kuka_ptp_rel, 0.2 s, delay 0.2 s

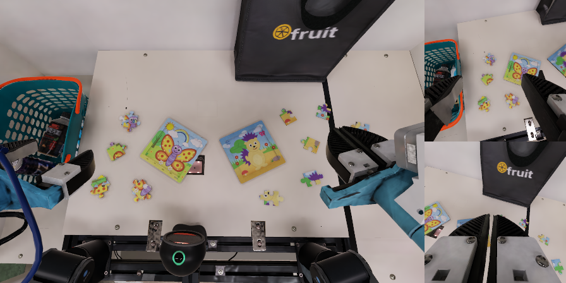R joints 16 41 -51 -6 51 1, 242 -231 277, 80 17 -58, 27 -96 9, 4. L joints -13 44 -56 0 64 0, 217 244 249, 66 -14 -74, -19 -98 2, 94. Camera 143 -26 585, 28 1 -96, 1 -100 -1

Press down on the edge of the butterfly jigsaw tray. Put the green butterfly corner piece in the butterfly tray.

R: PTP_REL {A1 2.39, A2 3.25, A3 8.76, A4 -0.21, A5 -16.08, A6 -4.34}
R: GRIP(3.5)
L: PTP_REL {A1 -5.45, A2 9.59, A3 0.98, A4 0.00, A5 -3.42, A6 -0.79}
